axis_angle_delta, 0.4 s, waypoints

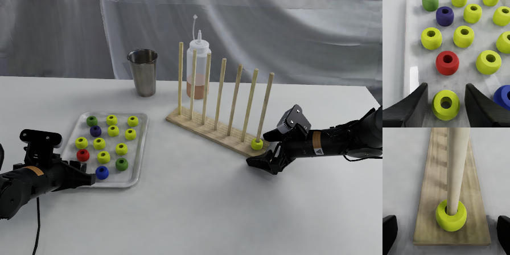R 429 -174 14, 38 73 -57, 87 -49 -4, 100. L 331 257 24, 78 -8 -62, -11 -99 0, 38. Camera -62 -20 513, 74 3 -67, 5 -100 2

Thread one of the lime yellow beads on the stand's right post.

right position: 0.2 -0.3 -0.2; rotation: -0.77 -0.41 -0.48 1.3
left position: -0.4 0.1 -0.3; rotation: 0.10 0.97 0.21 0.6; gripper: 3.8
